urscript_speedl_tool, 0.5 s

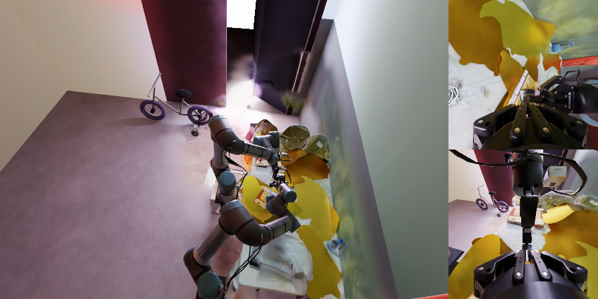R 366 1511 829, -7 70 71, 100 0 10, 8. L 365 1499 857, 6 70 -71, 6 -71 -70, 2. Camera 1626, 0 81 59, 100 0 0

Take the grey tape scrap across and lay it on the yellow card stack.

speedl(in_tool([-0.008, 0.000, -0.015, 0.01, -0.01, 0.01]), a=5) # right
rq_move(179) # right
speedl(in_tool([0.002, 0.001, -0.012, 0.00, 0.00, 0.00]), a=5) # left
rq_move(254) # left
